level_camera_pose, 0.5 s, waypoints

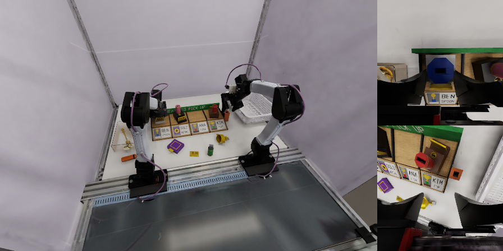R 261 611 818, -40 82 41, 88 20 44, 89. L -208 676 840, -12 70 70, 98 -2 19, 66. Camera 756, 0 68 74, 100 0 0
R565653455460582541588520544089 L448669460488570570598498519066

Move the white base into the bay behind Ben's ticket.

L448671460488571570598499519031
